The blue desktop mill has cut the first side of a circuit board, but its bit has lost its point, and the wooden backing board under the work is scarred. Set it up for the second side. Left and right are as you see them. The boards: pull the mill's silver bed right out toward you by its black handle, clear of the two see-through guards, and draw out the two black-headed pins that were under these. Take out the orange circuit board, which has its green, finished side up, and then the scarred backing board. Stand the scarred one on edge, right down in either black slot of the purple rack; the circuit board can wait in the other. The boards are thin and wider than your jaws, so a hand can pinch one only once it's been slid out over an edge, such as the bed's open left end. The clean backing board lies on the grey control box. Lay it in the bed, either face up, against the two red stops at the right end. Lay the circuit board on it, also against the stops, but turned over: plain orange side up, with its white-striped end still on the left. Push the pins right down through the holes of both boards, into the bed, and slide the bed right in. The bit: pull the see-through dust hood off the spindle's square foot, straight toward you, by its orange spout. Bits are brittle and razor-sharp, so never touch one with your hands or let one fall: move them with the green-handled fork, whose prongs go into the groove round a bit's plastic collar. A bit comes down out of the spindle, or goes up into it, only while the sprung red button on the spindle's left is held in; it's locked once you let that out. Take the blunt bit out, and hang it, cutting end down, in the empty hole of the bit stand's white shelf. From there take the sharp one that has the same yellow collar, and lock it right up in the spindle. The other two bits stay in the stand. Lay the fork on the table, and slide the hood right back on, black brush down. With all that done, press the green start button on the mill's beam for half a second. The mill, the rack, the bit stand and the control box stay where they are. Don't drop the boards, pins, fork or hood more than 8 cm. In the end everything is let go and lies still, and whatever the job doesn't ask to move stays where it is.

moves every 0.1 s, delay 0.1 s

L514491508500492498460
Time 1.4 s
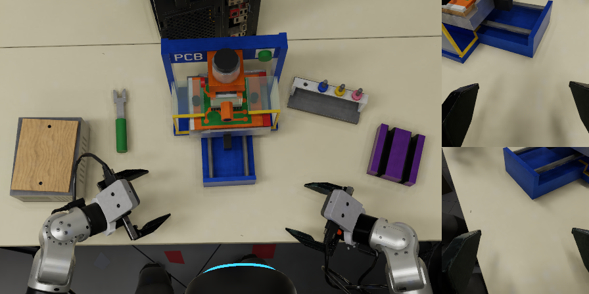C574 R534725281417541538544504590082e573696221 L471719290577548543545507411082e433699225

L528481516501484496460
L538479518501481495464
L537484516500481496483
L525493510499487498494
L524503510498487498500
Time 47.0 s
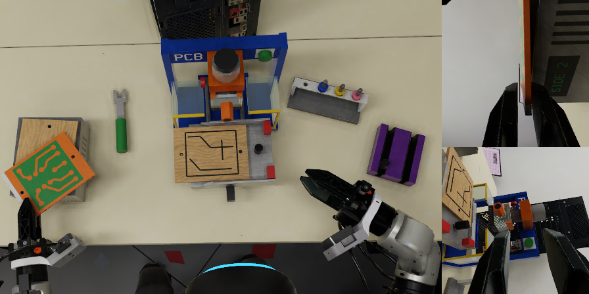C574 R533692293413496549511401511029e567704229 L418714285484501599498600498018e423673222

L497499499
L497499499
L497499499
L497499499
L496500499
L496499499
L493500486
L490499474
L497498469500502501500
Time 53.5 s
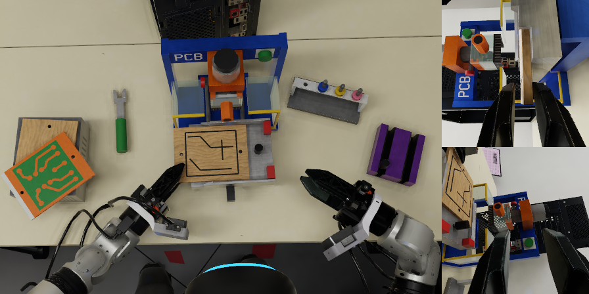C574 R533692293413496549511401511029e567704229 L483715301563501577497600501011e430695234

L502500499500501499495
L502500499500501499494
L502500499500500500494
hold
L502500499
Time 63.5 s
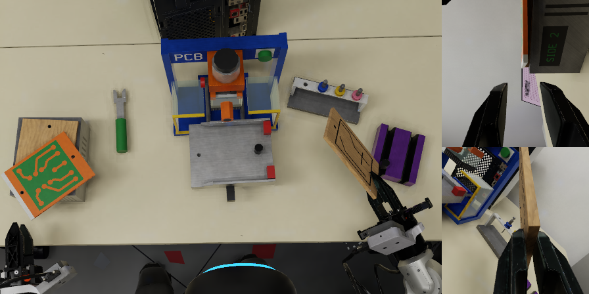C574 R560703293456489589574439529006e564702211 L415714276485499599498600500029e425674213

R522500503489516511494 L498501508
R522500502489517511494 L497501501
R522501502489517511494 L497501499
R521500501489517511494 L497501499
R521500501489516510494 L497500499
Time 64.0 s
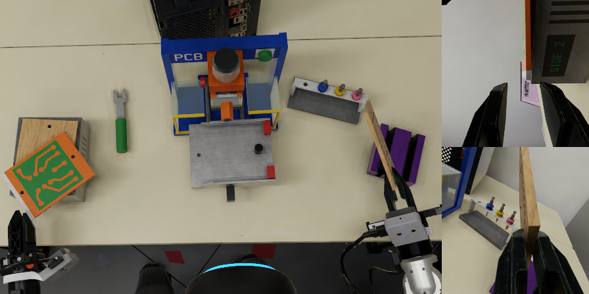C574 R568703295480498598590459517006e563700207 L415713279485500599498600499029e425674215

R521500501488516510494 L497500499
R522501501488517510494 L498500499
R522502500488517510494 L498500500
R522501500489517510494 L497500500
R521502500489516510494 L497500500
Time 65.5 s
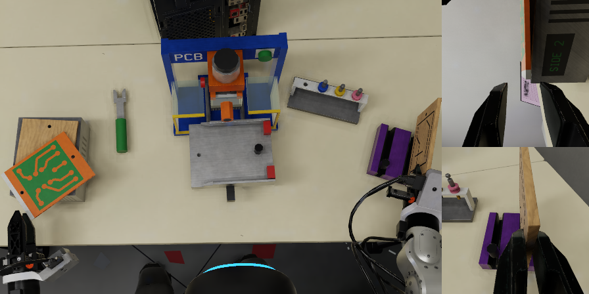C574 R581710298525539589596500473006e568702220 L415713279485501599498600499029e425674215

R504508499497505502494
R505505498498504501494
R504501499
R504499498
R504499499
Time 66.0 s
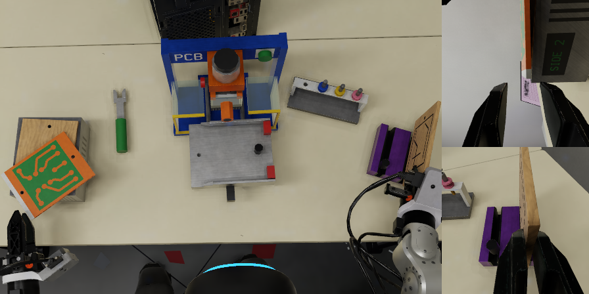C574 R581713298527543586595502469006e567703222 L415713279484501599497600499029e425674215

R504499499
R505498499
R505498499
R505498499
R505498499
R505497499
R505497499
R505497499
R505497499
R505497499
R505497499
R504498499
R503498499
R502499499
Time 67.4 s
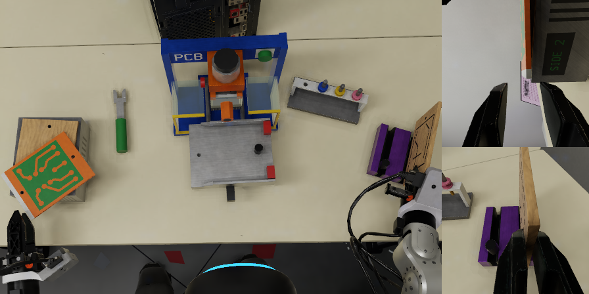C574 R581713298527543586595502469006e567703222 L415713279484501599497600499029e425674215

R502499499
hold
hold
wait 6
R499502500
R499506499
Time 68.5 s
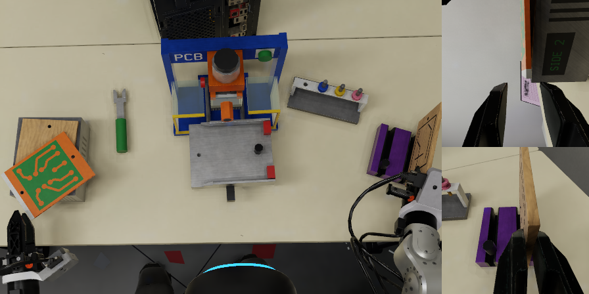C574 R582713298528543586595502468006e567703221 L415713279484501599497600499029e425674215

R498507499500500499494
R497509499
R498509500
R498508500
R499509500
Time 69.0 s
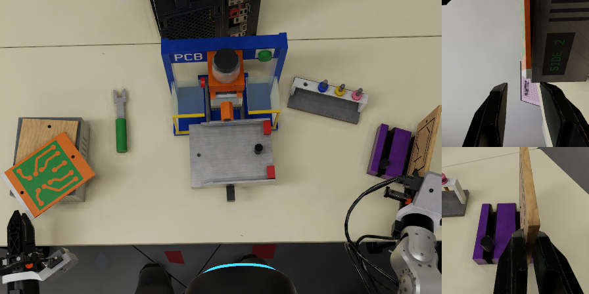C574 R582715297529542586595500468006e566704219 L415713279484501599497600499029e425674215

R499511500
R499510500
R499511500
R499511499
R499511499
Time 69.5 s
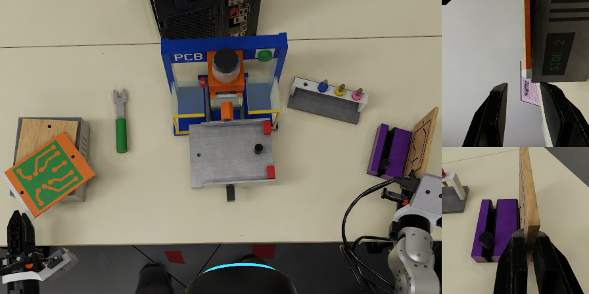C574 R582718297528541586595501468006e565704218 L415713279484501599497600499029e425674215

R499510500
R499511500
R499510500
R499507499
R499505499
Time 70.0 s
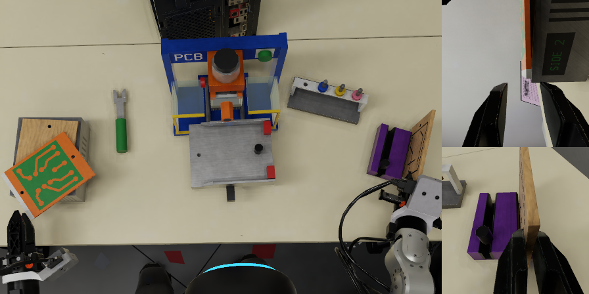C574 R582721297529541586595501468006e564705218 L415713279484501599497600499029e425674215

R499504499
R499503500
R499503500
R499503500
R499503500
R499503500
R499502500
R498502500
R498502500
R498502500
R498502500
R498502500
R498502500
R499502500
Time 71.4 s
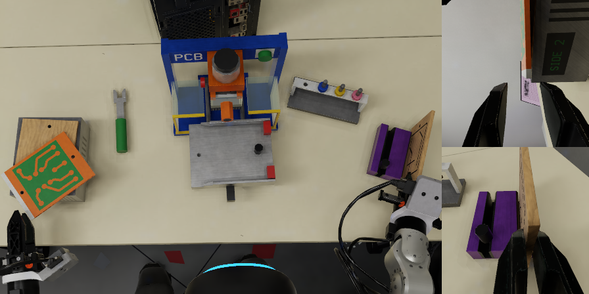C574 R582722297529542586595501468006e563705217 L415713279484501599497600499029e425674215

R499502500
R499502500
R499502500
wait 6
R500501499500500500524 L503501505
R500501499500500500524 L507501510
R501499500500500500518 L509503513
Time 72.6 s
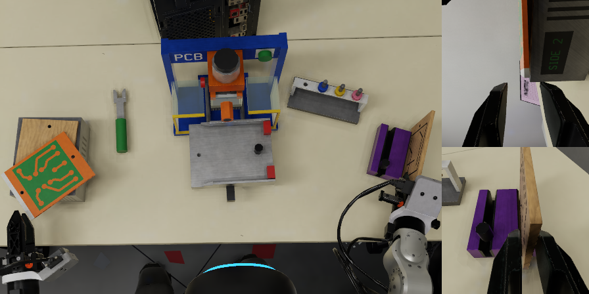C574 R581723297528542586595501468019e563705217 L415714280484501599497600498029e425674215

R502498500 L512503513
R497496486 L508503508
R493491473 L505502503
R494489478 L503501501
R490484483505497496500 L503500501501502500470
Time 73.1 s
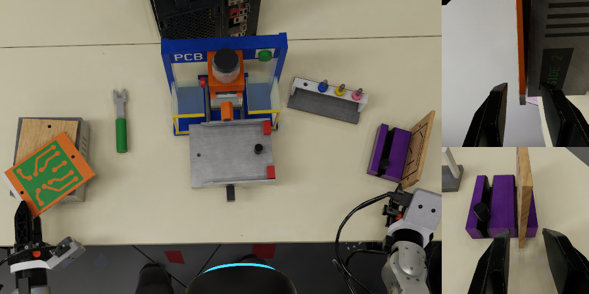C574 R580723291529544585595500467029e561704211 L417715283483502598497600497029e425676216

R487484479506495494500 L503500501501502500470
R485483483509490489500 L502499501500501500484
R483480496512486486500 L502502500
R483480503514485484500 L502502500
R483483502513485484500 L502501501
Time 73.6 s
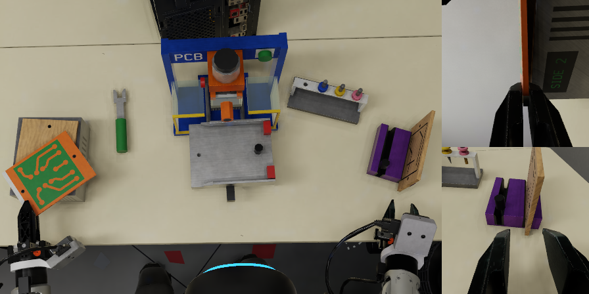C574 R575719284523533592597492479029e557700200 L417714284484501599496600499004e425676216

R484484499512485484500 L503489501
R483484498512485484500 L504478500
R485486498511486485500 L519475503501506498496
R486488499509488486500 L533476507504510496496
R488490498508489488500 L539480507505512495496
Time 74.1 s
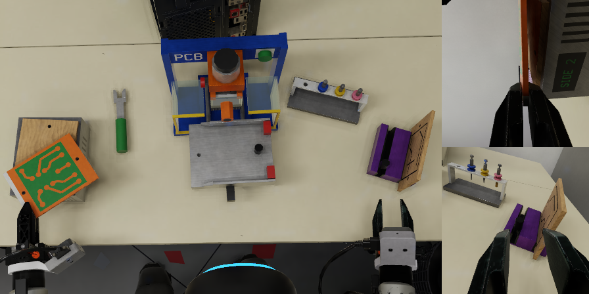C574 R569714284507513599596473497029e554698196 L421709283488505599496600495004e424669218

R488491498507490490500 L540483506503512496496
R489492498507490490500 L541484506503512496496
R489492498507490490500 L544484506503513497496
R492494498505493492500 L531489504502509498496
R491493499505493492500 L532489504502510498496
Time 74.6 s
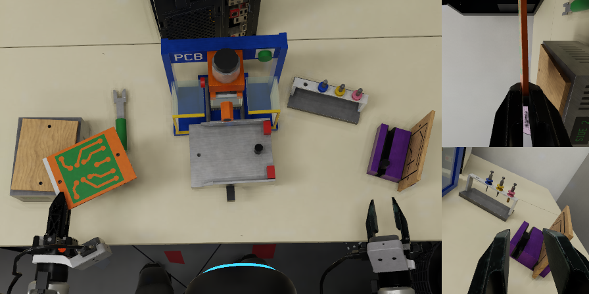C574 R565711284494503600591459506029e554698196 L436704286505503600501600497004e424665221

R489492499506491491500 L536489503501512497496
R488491499507490490500 L544487503501515496496
R486490499508489489500 L545488505501516496496
R485489499508488488500 L545488507501518495496
R488490499507490489500 L537491505501515496496
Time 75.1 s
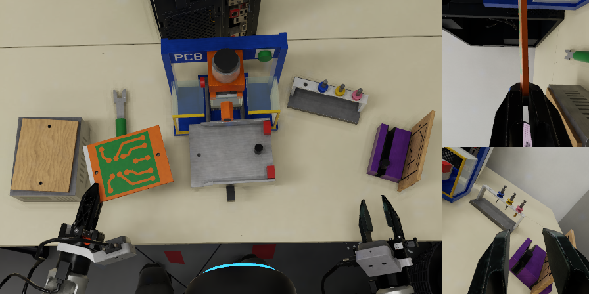C574 R561709284481496598582445514029e556698198 L451699289523501597504600498004e423665223

R487490499508489488500 L537493506500516496496
R485489500509487487500 L539491509501518495496
R488492499507490490500 L531493506501515496496
R487492499506490490500 L529496506499515497496
R483490500507488488500 L534494509499518496496
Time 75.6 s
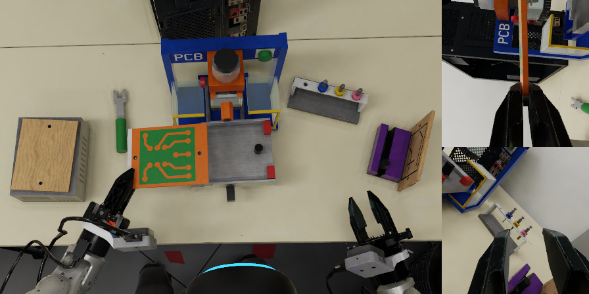C574 R556706285464491593569431520029e559699201 L465696294544498590509600498004e423672225

R487491500506490490500 L527493507501514496496
R486492501506490490500 L528496506500515497496
R483491502507488489500 L532494508500517497496
R486492501506491491500 L527492507501514497496
R483492502505490490500 L514499501499508499496
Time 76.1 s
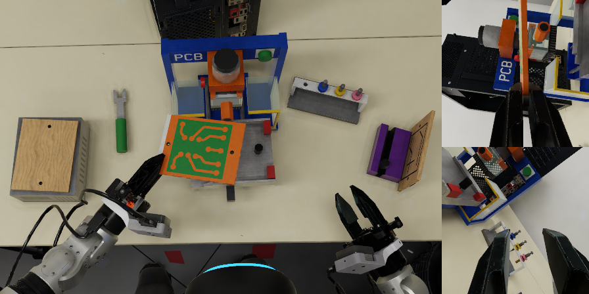C574 R549702287447490584553418523029e562700206 L478693299563494577514599496004e424679231

R478490504506488488500 L505499499
R471487506508484485500 L504495499
R469489505507483485500 L503494499
R469490505507483485500 L503494500
R470490506508483486500 L503494500
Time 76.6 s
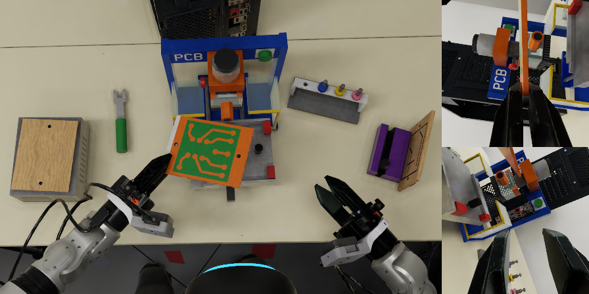C574 R540698291430495571530407523029e567700214 L479694299566496575513599493004e424681232

R471490506508484486500 L503493500
R471491506507484486500 L504493499
R474493505506485487500 L504493499503501499496
R477493505505487489500 L504493499503501499496
R482496504503490491500 L504493499502501498496
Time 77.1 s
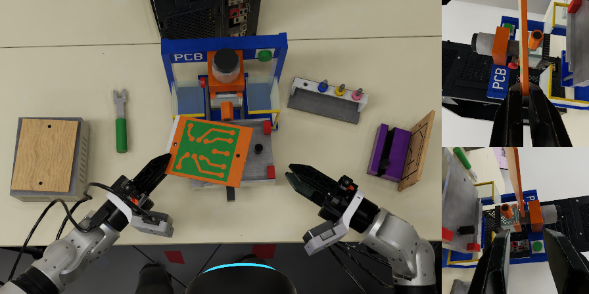C574 R527693295415505552504401515029e572699227 L479694300566497575513599493004e424681232

R489497501502494494500 L504493499502501498496
R492497501501495495500 L504493499502501498496
R493496502502495496500 L504493499502502498496
R491494502503494496500 L504493499502502498496
R493495502502495497500 L504493499503502498496
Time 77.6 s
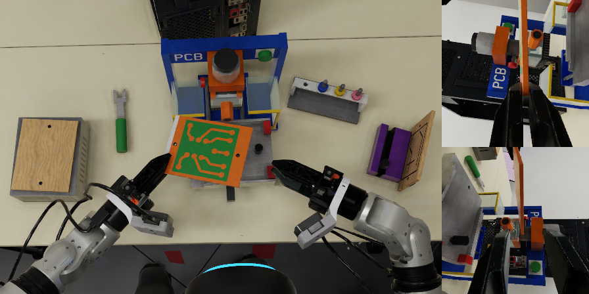C574 R522692297411512543492401512029e573697234 L479694299566497575513599493004e424681232

R493495501502495497500 L504493500503501499496
R493495501502496497500 L504492500503501499496
R493494501502496497500 L504492500
R496495501502497498500 L504492499502502498496
R499495500 L504492499502502498496
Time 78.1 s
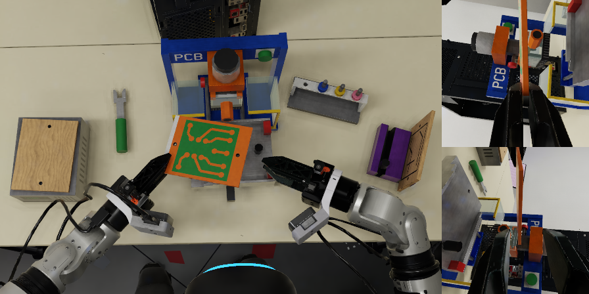C574 R518691297409517538485401508029e573695239 L479694300566497575513599493004e424681232

R501496500 L504492499503502499496
R501496500 L503493500503501499496
R501496500 L503493500503501499496
R500495500 L503492500
R500495500 L503493500
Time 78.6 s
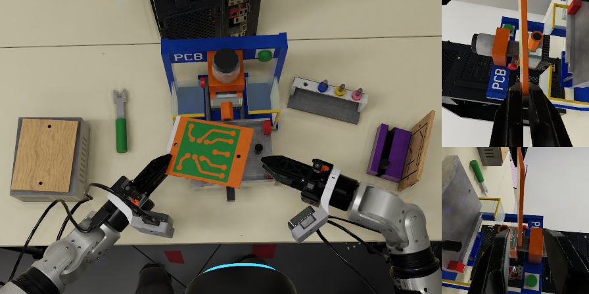C574 R518691298409517537485402508029e573695239 L479694299566496575513599493004e424681232

R500495500 L503493500
R500495499 L503493500
R500495499 L503492500
R500495499 L503492500
R501495500 L503493500
R501495500 L504493500
R501495500 L504493500
R501495500 L503492500
R501495500 L503493500
R501495500 L503492500
R501495500 L503493499
R500496500 L503492500
R500498500 L503492500
L504492500
L504492500
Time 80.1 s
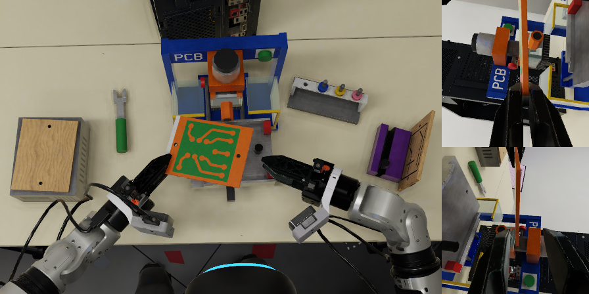C574 R518690298409517537485401508029e573695240 L479694299566496575513599493004e424681232

L504493500
L503493499
L503493499
R491502505 L503492499
R481505509499500501500 L504492500
R484508508 L504492500
R485510507497500499500 L504492499
R485509507 L504493499
R484509508 L504493499
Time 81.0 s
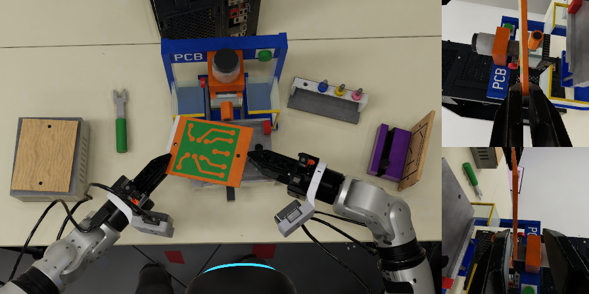C574 R512691300408515536487401507029e570697243 L479694299566496575513599493004e424681232

R491509505 L504492499
R492508504 L504492500
R492506504 L504492499
R491505505 L504493499
R492505504498500499500 L504493499
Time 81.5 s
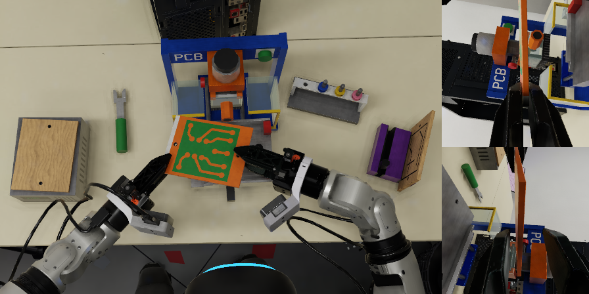C574 R508693302408516536486401508029e567699246 L479694299566496575513599493004e424681232

R492505504 L504492499
R491506504 L504492499
R492506503 L504493500
R495504502 L504493499
R498503501 L503493499
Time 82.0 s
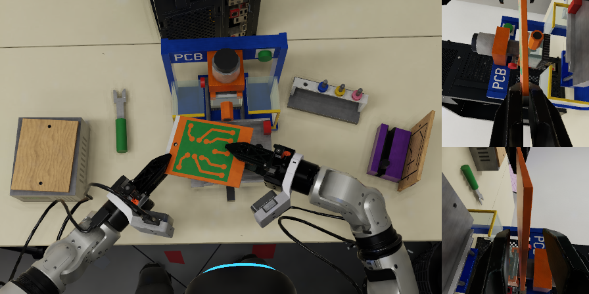C574 R505694304408516536486401509029e565700248 L479694299566496575513599493004e424681232

R499502501500500500470 L503493500
R499502500500500500470 L503492500
R498501500500500500484 L503493500
R498500499 L503494499
R498500499 L503494499
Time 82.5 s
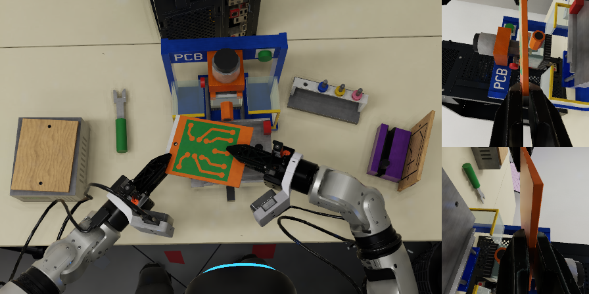C574 R505695304408517536485402509004e565700248 L479694299566496575514599494004e424681232

R498500499 L503494499
R498500499 L504494499
R498500499 L504494499
R498500499 L503494499
R498500499 L503494499
R498500499 L503494499
R498500499 L504494499
L504494499
L504495499
L504495499
L504494499
L504494499501501499526
L504494499501501499526
L504495499502501499519
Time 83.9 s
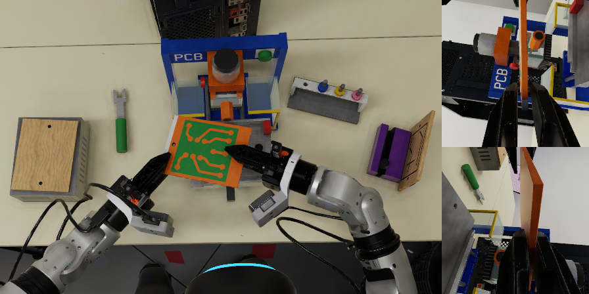C574 R504694304408516536486401509004e565700248 L479694299566496575513599494018e424681232

L502496500
L502496500
L502496500
L502496500
L502496500
L502496500
L488498500
L474501500
L468504503496495496520
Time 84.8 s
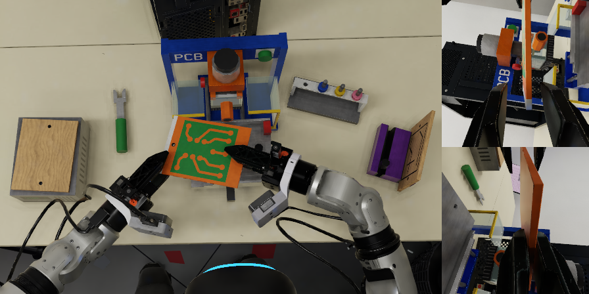C574 R504695304408517536486401509004e565700248 L477694299567495574513599495029e424680232

L471502506493489491520
L478499508491485488511
L483499509491484489500
L487498509490484489500
L487499509490484489500
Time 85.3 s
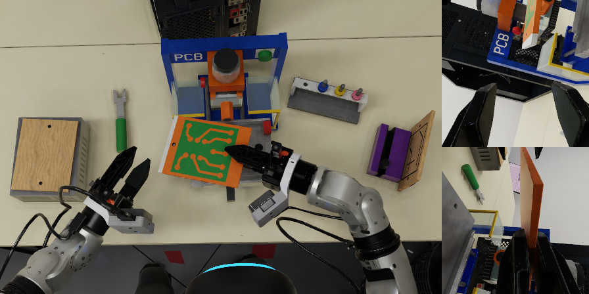C574 R504695304408517536486401509004e565700248 L467695301552497585527596487049e423676229

L487501510489484489500
L486501510489484489500
L486502509488484488500
L487503508488484488500
L488503508488484489500
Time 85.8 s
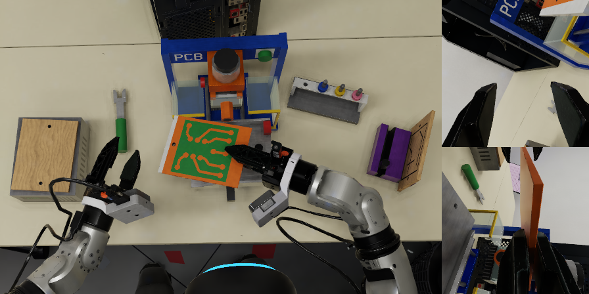C574 R504695304408517536486401509004e565700248 L461696305530504595546587482049e423677228

L488503508489484489500
L487503507489484489500
L486503506489484489500
L485503506488485489500
L485504507488485489500
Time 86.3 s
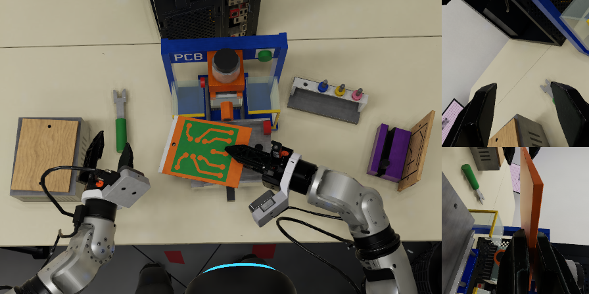C574 R504695304408517536486401509004e565700248 L455698308507518598566573482049e424681231

L484504507488486489500
L483505507487486488500
L480506508487486488500
L478506508487487487500
L476507509486489486500e499492509
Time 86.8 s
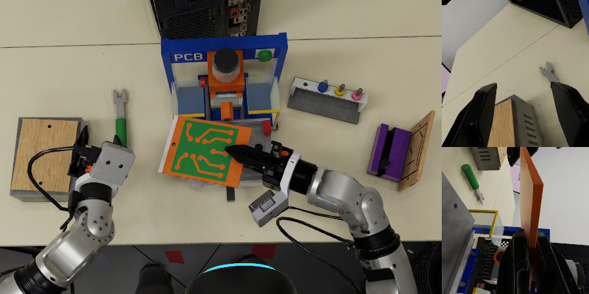C574 R504695304408517536486401509004e565700248 L449699311493536593581556485049e425684236

L474506510486490485500e498489508
L472506512487492484500
L471506512487494483500
L469505513488495483500
L469504513488495482500
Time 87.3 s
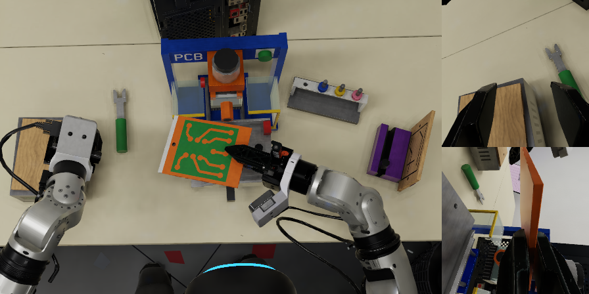C574 R504695304408517536486401509004e565700248 L438703315493556582594532486049e425680240

L479503508492496488500
L480504506492496490500
L482503506493497490500
L479502508493496491500
L483503504495497494500
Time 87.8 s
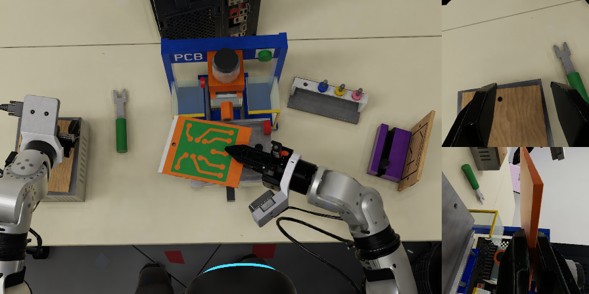C574 R504695304408517536486401509004e565700248 L429705319502567574599511487049e426677244

L488505503496498496500
L492505503498499497500
L492504505499499498500
L493504505499499498500
L494502506499499498500
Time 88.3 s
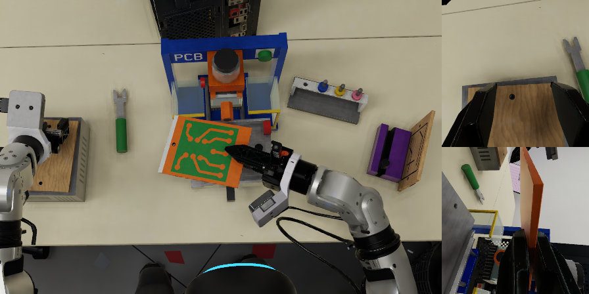C574 R504695304408517536486401509004e565700248 L425708320505572570599504489049e426676247

L494502506499499498500
L494502505
L496500504
L498498503
L499496503
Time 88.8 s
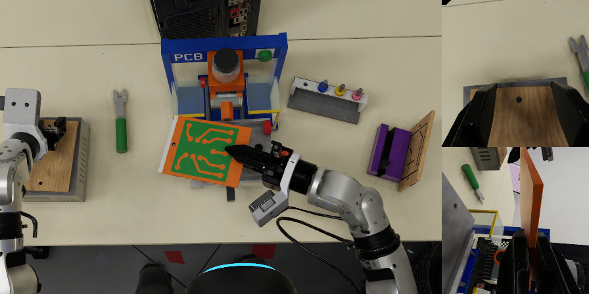C574 R504695304408517536486401509004e565700248 L423711321506573568600501490049e427676249

L499495503
L499495502
L499495503
L499495503
L499495503
L499495502
L500495502
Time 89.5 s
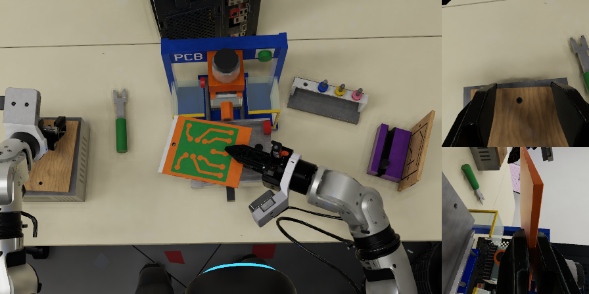C574 R504695304408517536486401509004e565700248 L423711322506573568600501490049e427677249

L500496502
L500496502
L500496502
L500496502
L500496502
L500496502
L499497502
L500496502
L500496502
L500497502
L500497501
L500497501
L500496502
L500496502
L500496502
L500497501
L500497501
R504500499492501503496 L498502506501499499500
R507499499485502506496 L497507511
R509498498480503509496 L495511510
R509496498479503511496 L495513505
R510496498479503511496 L497506503
R510496498479503510496 L498502502
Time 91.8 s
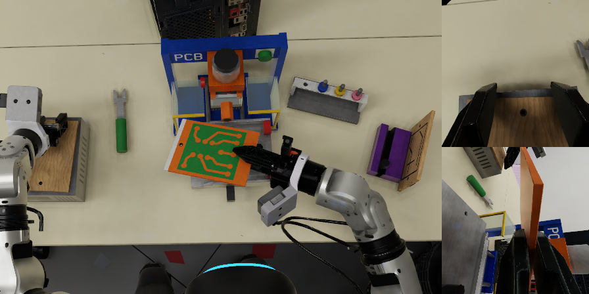C574 R508695303408517536496406534004e567699246 L422715324506573569600500491049e429678251

R509497498479503510496 L499499495
R509497498479503510496 L499498489
R509497498479503510496 L500498484
R510497498479503510496 L501498482
R509496497479503510496 L501499482
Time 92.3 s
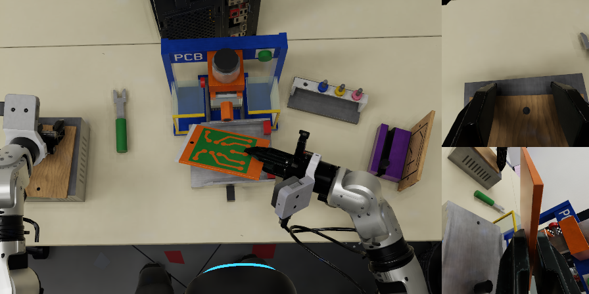C574 R511695301408515535511423562004e569698243 L421715321505572569600502491049e427679247

R509496497479503509496 L502499482
R509496497479503509496 L502499489
R509497497478503509496 L502499495
R509497498478503509496
R509497498479503509496
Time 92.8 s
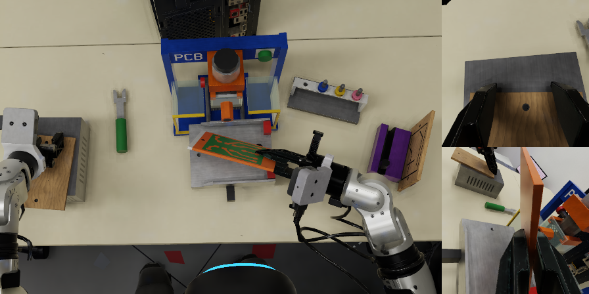C574 R515694298407514535524450583004e572697241 L421715316505572569600502491049e425678242

R508497498479504509496 L500486497500499500485
R508498498479504509496 L499473496500499501485
R508497499479504509496 L496474487502500509491
R509497499479504509496 L494481479504502516500
R509497499479504509496 L495487474505503520500
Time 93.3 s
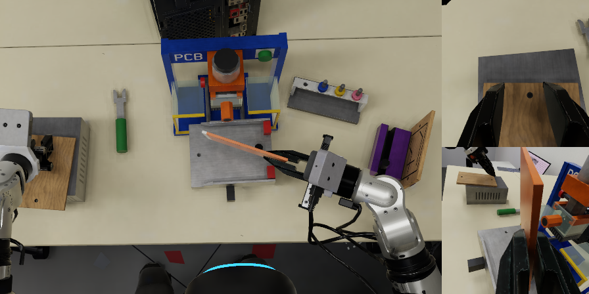C574 R518693297408513536534483593004e574694240 L419710311499574567599509492034e424674238

R508497499479504509496 L497483479509504521500
R508498500479504509496 L497482482511504521500
R509498500478504509496 L496480482511505522500
R509496501479504509496 L493478483512504524500
R509495500479504509496 L491479481510504525500
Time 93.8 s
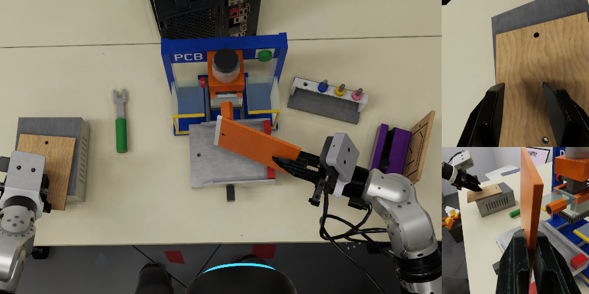C574 R521691296408513538539519590004e575692240 L417710296481569570592538488034e423671223

R508496500479504509496 L490482479509504525500
R509496500479504509496 L489484477508503525500
R509495500479504509496 L490486476508503525500
R509495500479504509496 L492488476507504525500
R506496500487503506496 L495491477507505525500
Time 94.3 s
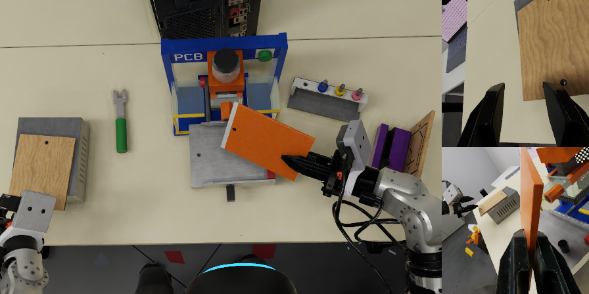C574 R524689295409514539540552575004e576690242 L413707284462553576573568489034e427672208

R503497500495501503496 L498495479506505525500
R501497501 L502500481505505524500
R502498501 L505504482505504523500
R501498501 L508508484504503522500
R501498501 L511512486503503522500
